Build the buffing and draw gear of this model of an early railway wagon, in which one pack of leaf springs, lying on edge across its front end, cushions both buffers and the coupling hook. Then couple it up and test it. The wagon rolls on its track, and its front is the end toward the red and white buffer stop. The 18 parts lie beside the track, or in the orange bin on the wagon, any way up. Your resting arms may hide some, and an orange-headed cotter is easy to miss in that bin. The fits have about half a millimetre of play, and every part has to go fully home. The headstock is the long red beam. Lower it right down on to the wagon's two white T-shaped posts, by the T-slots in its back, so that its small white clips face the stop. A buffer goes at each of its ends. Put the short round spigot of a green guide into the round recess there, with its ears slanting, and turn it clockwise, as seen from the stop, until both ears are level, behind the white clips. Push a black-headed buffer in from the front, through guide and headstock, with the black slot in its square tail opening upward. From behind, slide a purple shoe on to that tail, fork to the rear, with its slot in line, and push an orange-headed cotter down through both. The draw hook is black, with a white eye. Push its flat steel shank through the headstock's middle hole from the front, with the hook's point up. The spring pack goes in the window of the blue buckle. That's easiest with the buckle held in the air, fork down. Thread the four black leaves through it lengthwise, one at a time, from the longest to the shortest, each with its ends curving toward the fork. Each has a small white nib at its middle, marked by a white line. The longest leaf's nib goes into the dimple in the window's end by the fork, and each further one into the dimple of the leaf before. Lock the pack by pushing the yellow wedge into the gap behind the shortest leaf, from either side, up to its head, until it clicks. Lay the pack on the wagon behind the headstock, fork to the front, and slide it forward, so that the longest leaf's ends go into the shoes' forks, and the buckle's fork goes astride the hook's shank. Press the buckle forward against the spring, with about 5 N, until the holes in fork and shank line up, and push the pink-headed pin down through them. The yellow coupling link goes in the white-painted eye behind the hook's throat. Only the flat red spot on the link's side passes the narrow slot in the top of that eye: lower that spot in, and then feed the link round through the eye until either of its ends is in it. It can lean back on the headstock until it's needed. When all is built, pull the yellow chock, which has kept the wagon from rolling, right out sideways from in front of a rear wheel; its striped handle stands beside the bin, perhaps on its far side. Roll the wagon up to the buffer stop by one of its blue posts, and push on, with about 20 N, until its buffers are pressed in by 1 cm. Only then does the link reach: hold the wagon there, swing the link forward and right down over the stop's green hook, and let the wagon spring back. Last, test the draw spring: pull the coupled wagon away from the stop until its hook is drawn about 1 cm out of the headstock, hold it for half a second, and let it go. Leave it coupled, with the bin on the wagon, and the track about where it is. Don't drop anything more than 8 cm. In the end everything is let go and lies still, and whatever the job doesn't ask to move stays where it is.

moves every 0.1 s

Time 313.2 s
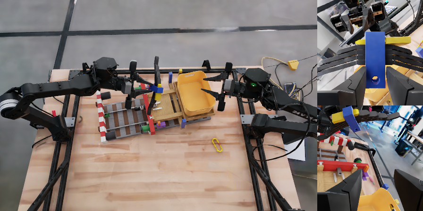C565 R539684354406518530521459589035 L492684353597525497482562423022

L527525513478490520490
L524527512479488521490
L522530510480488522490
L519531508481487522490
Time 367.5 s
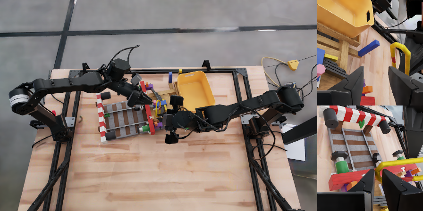C565 R494705329424552539515455588008 L488700346585542468509429431027

L495470490475506503500
L495477493481504503500
L497485496489503501500
L499494498495501500500
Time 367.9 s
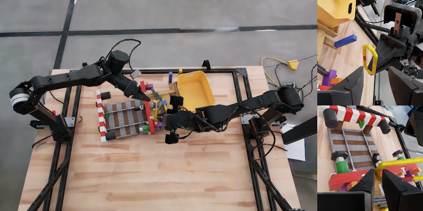C565 R494705329424552539515455588008 L487692344582536455508415448027

hold
hold
hold
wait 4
L503501499501500501493
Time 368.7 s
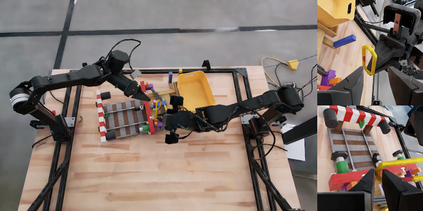C565 R494705329424552539515455588008 L487692344582535454509414449026

L506503497502500501493
L507503496502500500495
L506503496
L506502496
